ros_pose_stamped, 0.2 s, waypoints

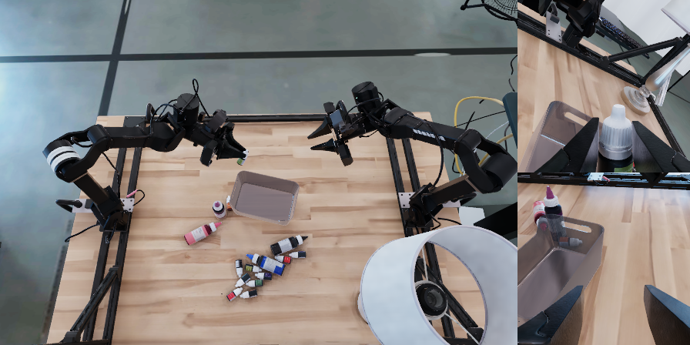R 179 -139 181, -16 91 -39, 99 16 -2, 33. L 131 63 208, -39 -91 -16, -77 23 59, 17. Camera -304 12 1019, 42 1 -91, -1 -100 -1
right_pose: {position: {x: 0.1793, y: -0.1394, z: 0.1810}, orientation: {x: -0.544, y: -0.633, z: -0.350, w: 0.425}}
right_gripper: {position: 0.0325}
left_pose: {position: {x: 0.1311, y: 0.0632, z: 0.2085}, orientation: {x: 0.598, y: -0.470, z: 0.169, w: 0.627}}
left_gripper: {position: 0.0167}

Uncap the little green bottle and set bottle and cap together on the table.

right_pose: {position: {x: 0.1812, y: -0.1341, z: 0.1777}, orientation: {x: -0.539, y: -0.634, z: -0.351, w: 0.430}}
right_gripper: {position: 0.0319}
left_pose: {position: {x: 0.1547, y: 0.0021, z: 0.2169}, orientation: {x: 0.469, y: -0.519, z: 0.250, w: 0.669}}
left_gripper: {position: 0.0000}
